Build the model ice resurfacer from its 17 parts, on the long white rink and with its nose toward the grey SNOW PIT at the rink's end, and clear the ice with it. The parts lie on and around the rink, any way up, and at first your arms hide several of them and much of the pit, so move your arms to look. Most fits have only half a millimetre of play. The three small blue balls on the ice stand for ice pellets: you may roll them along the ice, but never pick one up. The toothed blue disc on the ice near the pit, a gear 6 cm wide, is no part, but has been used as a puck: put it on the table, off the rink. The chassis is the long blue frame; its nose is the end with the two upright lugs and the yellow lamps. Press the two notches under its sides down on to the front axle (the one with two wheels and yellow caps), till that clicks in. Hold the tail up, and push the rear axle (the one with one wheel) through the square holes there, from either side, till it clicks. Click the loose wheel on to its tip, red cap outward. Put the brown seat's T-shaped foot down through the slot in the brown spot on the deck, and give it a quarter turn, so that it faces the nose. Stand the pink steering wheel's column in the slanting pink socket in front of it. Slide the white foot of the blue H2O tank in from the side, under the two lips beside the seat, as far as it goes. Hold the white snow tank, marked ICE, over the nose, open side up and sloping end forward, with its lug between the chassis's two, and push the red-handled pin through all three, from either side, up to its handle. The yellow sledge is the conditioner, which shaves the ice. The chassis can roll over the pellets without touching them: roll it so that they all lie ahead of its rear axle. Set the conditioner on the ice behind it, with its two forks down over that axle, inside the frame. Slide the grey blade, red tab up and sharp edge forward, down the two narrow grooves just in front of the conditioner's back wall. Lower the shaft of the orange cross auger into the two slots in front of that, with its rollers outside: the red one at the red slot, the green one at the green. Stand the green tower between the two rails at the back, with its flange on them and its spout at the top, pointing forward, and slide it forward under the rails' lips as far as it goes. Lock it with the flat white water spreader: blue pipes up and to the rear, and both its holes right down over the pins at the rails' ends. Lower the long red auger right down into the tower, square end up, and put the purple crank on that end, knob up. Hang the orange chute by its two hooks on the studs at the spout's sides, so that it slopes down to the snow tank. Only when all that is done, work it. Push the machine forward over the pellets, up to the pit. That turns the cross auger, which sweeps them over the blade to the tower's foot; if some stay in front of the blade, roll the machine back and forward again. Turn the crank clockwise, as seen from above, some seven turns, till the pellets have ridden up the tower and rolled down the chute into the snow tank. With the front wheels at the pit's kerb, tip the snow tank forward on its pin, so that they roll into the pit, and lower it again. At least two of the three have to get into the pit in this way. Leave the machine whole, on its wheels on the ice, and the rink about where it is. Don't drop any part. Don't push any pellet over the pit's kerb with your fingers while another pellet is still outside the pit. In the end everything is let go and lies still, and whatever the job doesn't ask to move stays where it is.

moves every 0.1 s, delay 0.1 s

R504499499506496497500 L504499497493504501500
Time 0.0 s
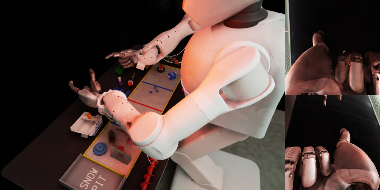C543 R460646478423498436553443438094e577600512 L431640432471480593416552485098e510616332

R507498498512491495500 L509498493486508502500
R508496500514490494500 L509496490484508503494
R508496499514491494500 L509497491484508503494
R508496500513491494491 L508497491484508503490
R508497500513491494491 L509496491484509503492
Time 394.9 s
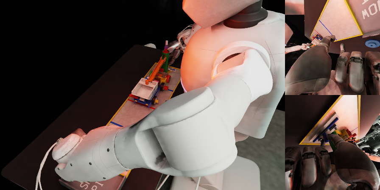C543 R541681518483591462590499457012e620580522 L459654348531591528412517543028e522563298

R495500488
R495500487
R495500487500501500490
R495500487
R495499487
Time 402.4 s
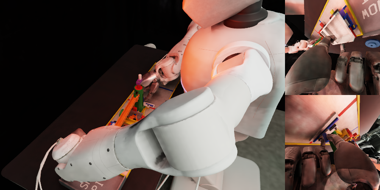C543 R501681436482591462590500456012e585612509 L459654348531591528412517543028e522563298

R499500494
R499500496
R499501496
R499500495
R499500495
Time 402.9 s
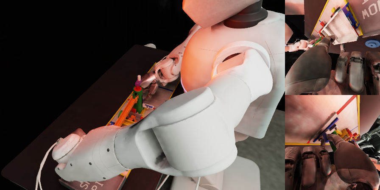C543 R500681434482591462590500456012e587617506 L459654348531591528412517543028e522563298

R499501495
R499500496
R499500496
R499500496
R499500496
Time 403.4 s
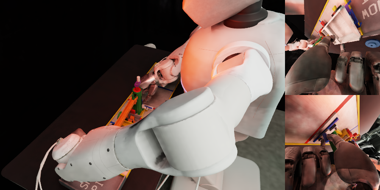C543 R500681432482591462590499456012e588620504 L459654348531591528412517543028e522563298

R499500496
R499500496
R499501495
R498501495
R499500497
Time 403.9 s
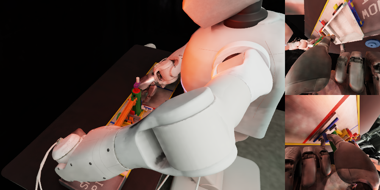C543 R498681430482591462590500456012e589623502 L459654348531591528412517543028e522563298

Re506506496
Re506505496
hold
hold
hold
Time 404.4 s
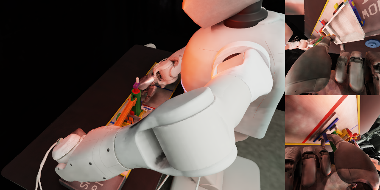C543 R498681430482591462590499456012e590624500 L459654348531591528412517543028e522563298

hold
hold
R500500500500500500517
R500500500500500500517
R500500500500500500512
R500500500
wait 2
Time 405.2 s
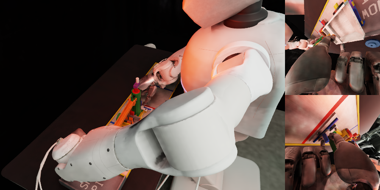C543 R499681430482591462590499456024e590624500 L459654348531591528412517543028e522563298

hold
R502489504
R504477509
R503486508
R502498503
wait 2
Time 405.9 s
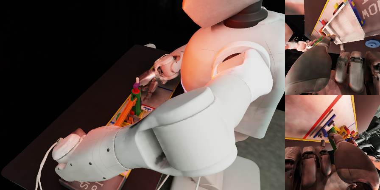C543 R500675432482591461590499456024e592623502 L459654348531591528412517543028e522563298

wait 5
R494495502499499500500e497498501
R479480506496495500500e488492505
R465460510493490501500e479483509
R459440511490487502500e474477511
R463428509488486502500e474475510
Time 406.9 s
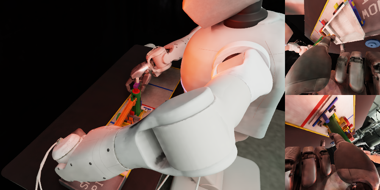C543 R487659435488586450595496469024e586618505 L459654348531591528412517543028e522563298

R473430506488487503500e479477508
R485452503492492503500e488485505
R495481501497497501500e495494502
R500497500
hold
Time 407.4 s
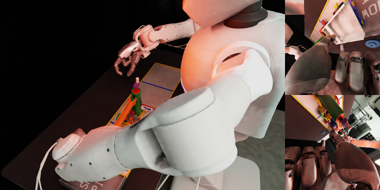C543 R480639437492579439598496482024e580611508 L459654348531591528412517543028e522563298

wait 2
R503498497498498500500e501499501
R512494490494492501500e504498503
R522490485489486502500e507497505
R527487485487484502500e509497506
R526487489488486502500e509497505
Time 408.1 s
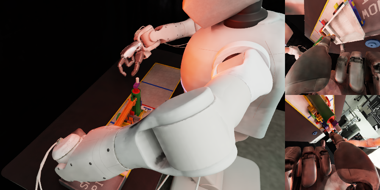C543 R488635432503569428600497501024e581610509 L459654348531591528412517543028e522563298

R518490493492491502500e506498503
R507496498497496501500e502499501
hold
hold
hold
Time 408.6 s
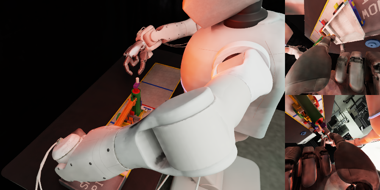C543 R493632430508564424600499509024e584609510 L459654348531591528412517543028e522563298

hold
R501502497
R502504495
R502504495
R502504496
R502504496
R501503496
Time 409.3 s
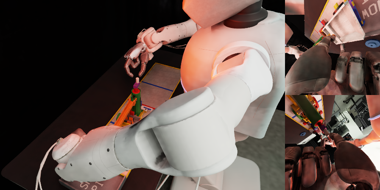C543 R494634428508564424600499510024e584610510 L459654348531591528412517543028e522563298

R501502497
R501502497
R501503497
R501502498
R501501498
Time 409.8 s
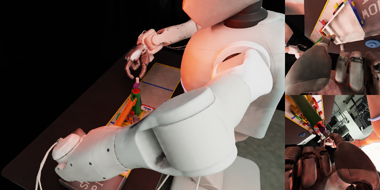C543 R494635427508564424600499510024e584611509 L459654348531591528412517543028e522563298

R501502497
R501502497
R501502497500501501500
R501502497
R501503498
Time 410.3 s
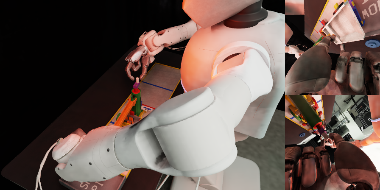C543 R495636425507564424600499509024e584611509 L459654348531591528412517543028e522563298

R501503498
R501502497
R500501498500500500474
R500500500500500500474
R500500500500500500490
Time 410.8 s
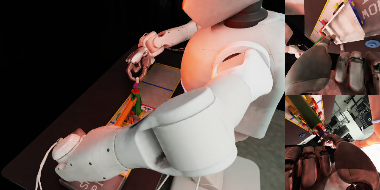C543 R495637424507564424600499509012e584612509 L459654348531591528412517543028e522563298

R500500500500500500490
R500500500500500500490
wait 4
R505500497
R510499493
R508500494
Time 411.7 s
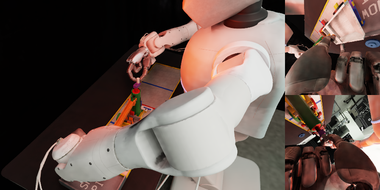C543 R498637423507564424600499509012e585612509 L459654348531591528412517543028e522563298

R504500492
R503500488
R502500489
R498500490
R494500488
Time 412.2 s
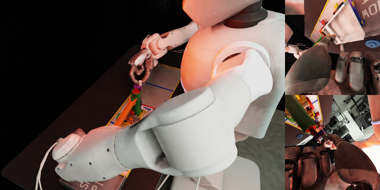C543 R499637418507564424600499509012e584613508 L459654348531591528412517543028e522563298

R495500490
R493501493
R489501495
R491501496
R490501500
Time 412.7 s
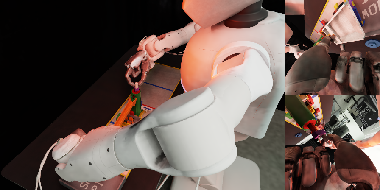C543 R494637414507564423600500509012e580615505 L459654348531591528412517543028e522563298

R488501503
R491501503
R493501507
R493501511
R495501510
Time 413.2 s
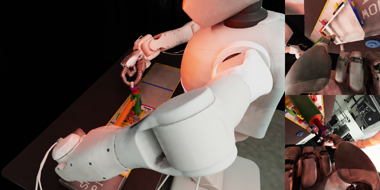C543 R489637417507564423600500509012e577614504 L459654348531591528412517543028e522563298

R498501511
R501501513
R502501511
R505501509
R509500509
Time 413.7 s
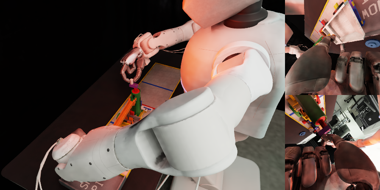C543 R489637422507564424600500509012e579613506 L459654348531591528412517543028e522563298

R508500508
R509500504
R512500501
R510500501
R509500497
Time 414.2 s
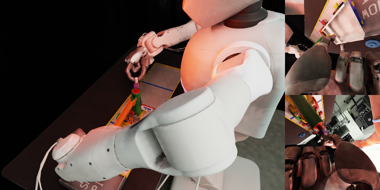C543 R495637424507564424600499509012e583612508 L459654348531591528412517543028e522563298

R510500493
R508500494
R505501492
R503501488
R502500489
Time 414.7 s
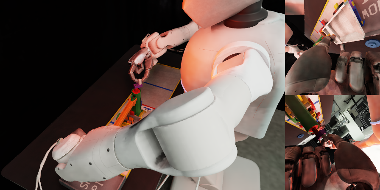C543 R499637420507564424600499509012e585612509 L459654348531591528412517543028e522563298

R498500490
R494500488
R495500490
R493500494
R489501495
